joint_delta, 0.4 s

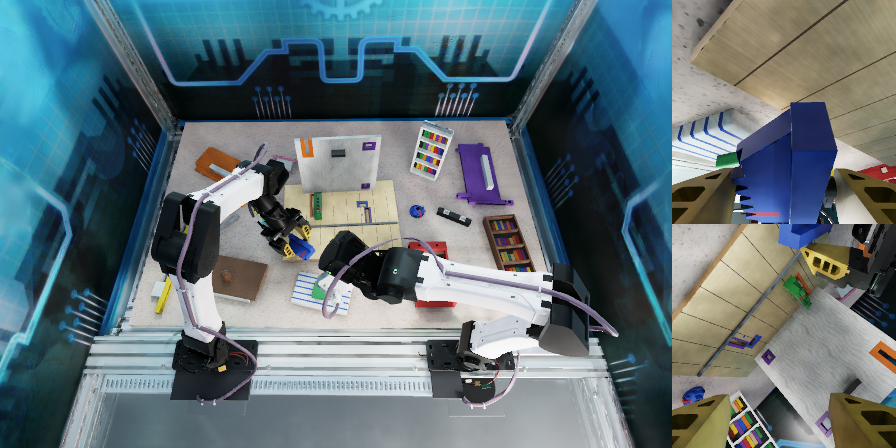R joints 72 78 63 -42 36 -78, 196 -19 198, 69 24 -69, 39 68 62, 47. L joints -20 111 77 -66 33 -67, 266 112 72, -33 -45 -83, 77 -63 4, 48. Camera -152 -7 942, 48 2 -88, 0 -100 -2

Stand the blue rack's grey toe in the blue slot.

R504512492503537481499 L470499480608731286457
